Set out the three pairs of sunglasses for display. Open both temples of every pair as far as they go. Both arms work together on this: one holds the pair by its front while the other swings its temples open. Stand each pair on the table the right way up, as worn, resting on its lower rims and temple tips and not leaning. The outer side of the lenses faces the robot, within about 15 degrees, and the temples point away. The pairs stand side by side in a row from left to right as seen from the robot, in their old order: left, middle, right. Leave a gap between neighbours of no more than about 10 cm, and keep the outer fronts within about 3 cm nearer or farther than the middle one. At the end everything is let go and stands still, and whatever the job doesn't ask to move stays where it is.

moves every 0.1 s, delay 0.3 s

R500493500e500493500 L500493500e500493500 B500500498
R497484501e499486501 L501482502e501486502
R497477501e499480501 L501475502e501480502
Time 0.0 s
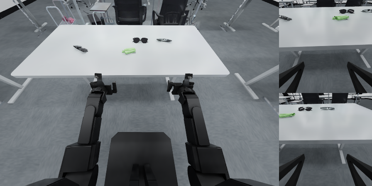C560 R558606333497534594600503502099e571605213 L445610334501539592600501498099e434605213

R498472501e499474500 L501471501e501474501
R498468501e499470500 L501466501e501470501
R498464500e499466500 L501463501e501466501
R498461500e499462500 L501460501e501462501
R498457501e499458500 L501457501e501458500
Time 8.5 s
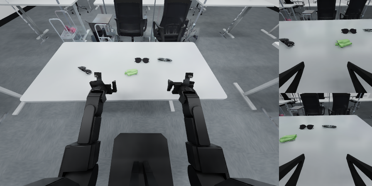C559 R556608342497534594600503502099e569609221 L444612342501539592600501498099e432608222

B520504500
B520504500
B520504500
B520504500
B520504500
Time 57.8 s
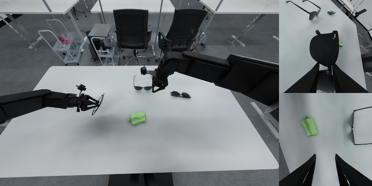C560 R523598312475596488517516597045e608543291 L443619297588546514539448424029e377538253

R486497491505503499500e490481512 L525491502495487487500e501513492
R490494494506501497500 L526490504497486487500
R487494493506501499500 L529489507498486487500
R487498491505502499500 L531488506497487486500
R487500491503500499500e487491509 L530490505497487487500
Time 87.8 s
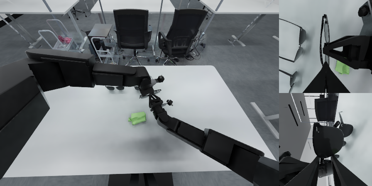C560 R522618314468505595501600495027e605593238 L516612310520598507531500405000e432542303

L500512501
L500512501
L498510506
L497508510
L498505524
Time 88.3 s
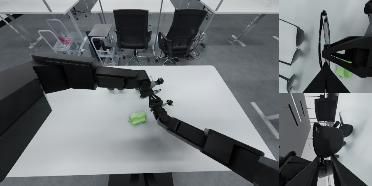C560 R522618314468506595501600495027e605593238 L516617311520598507531500405000e433544303

L501502534
L505498542
L507496544502497500500e514495505
L516491544503497499500e521496506
L524491539502497499500
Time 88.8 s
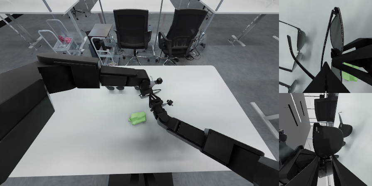C560 R522618314468506595502600494027e605593238 L516622317519598504528498404000e436545303

L518493524
L518492524
L521491527
L521491529502497500500
L519489523
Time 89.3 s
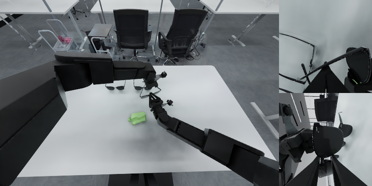C560 R522618314468506595502600494027e605593238 L525623329519598505529499404000e447546305

L507490516
L500491513
L493489496
L487489481
L488490477
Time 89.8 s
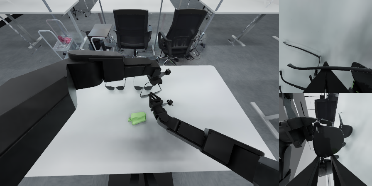C560 R522618315468506595502600495026e605593238 L532624335518598505529500404000e456545306

L482493477e470506494
L476494477e466507492
L479497477
L474497486
L469495492
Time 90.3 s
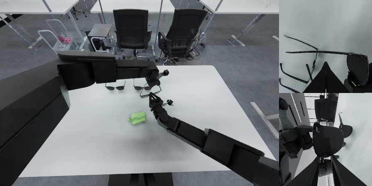C560 R522618315468506595502600495026e605593238 L526621330519598509532502405000e447545306

L475496495
L472497503
L471496506
L466495508
L462495511e470495490
